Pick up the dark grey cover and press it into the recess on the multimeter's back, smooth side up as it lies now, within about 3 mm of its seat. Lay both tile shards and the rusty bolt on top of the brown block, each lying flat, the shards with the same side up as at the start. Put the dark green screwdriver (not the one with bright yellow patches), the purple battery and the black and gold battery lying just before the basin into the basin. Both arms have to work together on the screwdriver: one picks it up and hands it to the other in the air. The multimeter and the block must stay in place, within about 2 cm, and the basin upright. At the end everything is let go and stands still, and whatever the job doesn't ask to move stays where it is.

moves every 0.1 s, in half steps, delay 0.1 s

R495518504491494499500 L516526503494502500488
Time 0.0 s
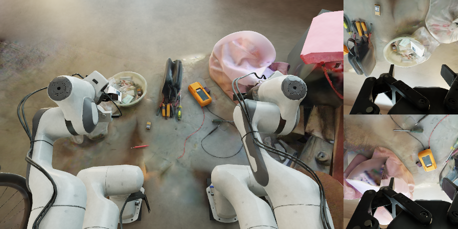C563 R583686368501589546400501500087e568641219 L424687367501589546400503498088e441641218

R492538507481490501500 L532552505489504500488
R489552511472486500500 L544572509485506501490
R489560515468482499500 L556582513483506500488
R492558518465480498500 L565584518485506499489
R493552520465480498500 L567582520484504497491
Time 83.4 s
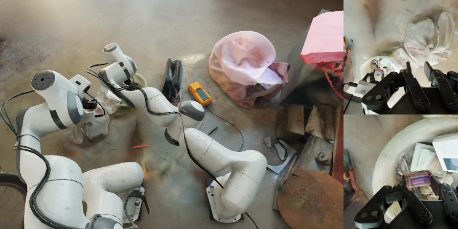C563 R433753422506600499408506540049e512690338 L403698359496597526401500485031e447631229

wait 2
R491508504500500506490
R492516501503504514490
R482530504507506525490e425400387
R484532502508506527490e423396381
R483538496511508536490e421382363
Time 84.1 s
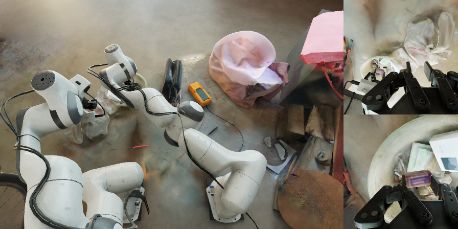C563 R431756424502600501409502541049e511689335 L403698359496597526401500485031e447631229

R492540484511510541490e430382364
R515534477506510532490
R545544477499510520490
R545542483497506514490
R527530486498504511490
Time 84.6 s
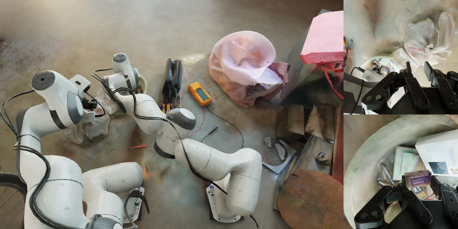C563 R426763425486599508412484544049e502679321 L403698359496597526401500485031e447631229

R514520486498500511490
R506512487500500511490
R504510488499498509490
R505510490501498508490
R505506492501498508490
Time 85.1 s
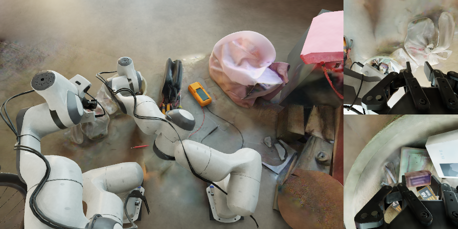C563 R427768424484598507413482546049e501678320 L403698359496597526401500485031e447631229

R506508493501498508490
R507510495500500506490
R507506495500500506490
R506504498502500506490
R506502498502498506490
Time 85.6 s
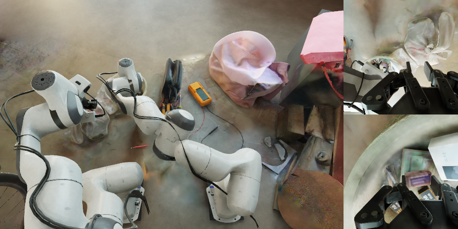C563 R427770423483598507413482546049e501678320 L403698359496597526401500485031e447631229

R506502498502498506490
R506502498502498506490
R506500500502500506490
R507502497
R511500496
R511498496
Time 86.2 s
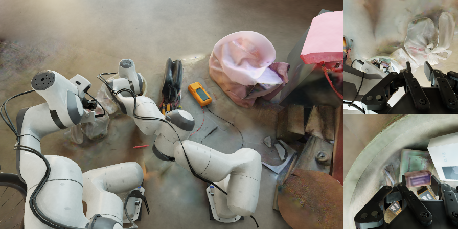C563 R427770424481598508413480545049e500678319 L403698359496597526401500485031e447631229

R507496497
R506494498
R503496501
hold
hold
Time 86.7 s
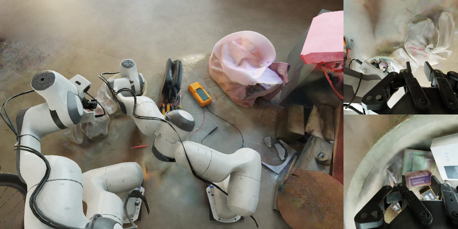C563 R428770423481598507414479546049e500676318 L403698359496597526401500485031e447631229

hold
hold
hold
hold
hold
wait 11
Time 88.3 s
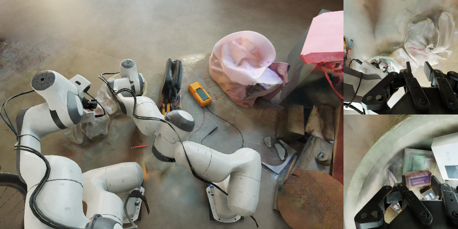C563 R428770423481598508413480546049e500677318 L403698359496597526401500485031e447631229

hold
hold
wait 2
R500500500498500501514
R500500500498500501510
R500500500498500501510
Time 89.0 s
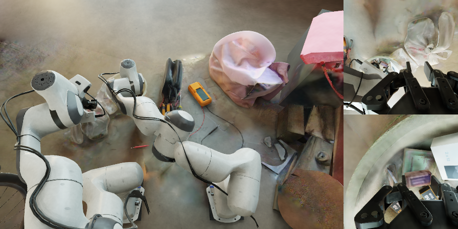C563 R428770423481598508413480545052e500677318 L403698359496597526401500485031e447631229

hold
hold
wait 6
R507464495
R516426492
R538388481496496500500
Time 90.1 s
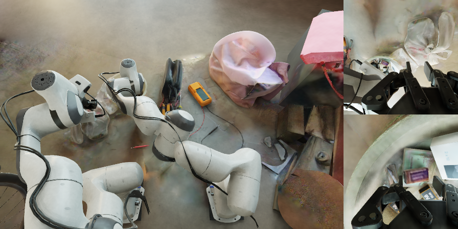C563 R428769424481598507413479545059e500676318 L403698359496597526401500485031e447631229

R560358467494494500500
R595364447491492499495
R624382428490490497494
R606430428490492495494
R605464422490492495500e524404427
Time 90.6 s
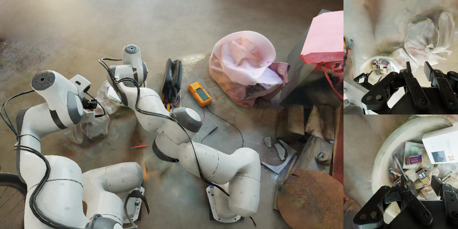C563 R437746423479598506413479544053e503662313 L403698359496597526401500485031e447631229

R603488421490492495500
R610496424492492495500
R592498433494492496500
R595494434493492498500
R599490433495492498500
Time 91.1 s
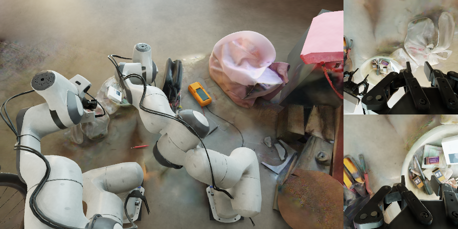C563 R451742415480598501411482543051e506650305 L403698359496597526401500485031e447631229

R608490429495492498500
R592494438495492498500
R592496433496492500494
R597498434496490500494
R606498430495490498500
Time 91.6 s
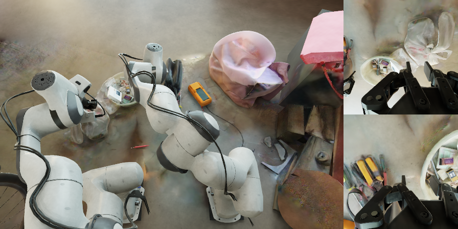C563 R465739409481598497410484541047e511642299 L403698359496597526401500485031e447631229

R589502435496492500500e547444459
R588502433496492500500e550444458
R592504431495490498500
R601506428495490498500
R587510435495490498500
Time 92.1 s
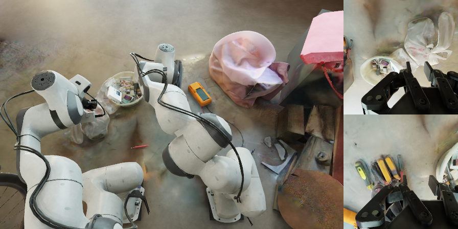C563 R479736402482598495409485540045e517635294 L403698359496597526401500485031e447631229

R588512433494490500495
R592514431494490500495
R600514426493488498500
R584518432494490500500
R583522430494490500500
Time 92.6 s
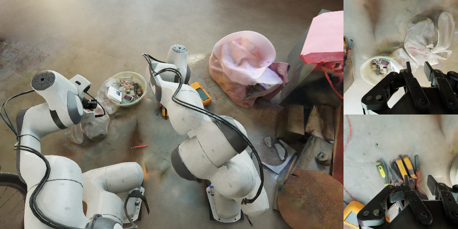C563 R493733396483598492409487538040e524628289 L403698359496597526401500485031e447631229

R587524429494488500500
R596526425493488498500
R580530434493488498500e543474473
R581534431493488498495
R588536428492488496495
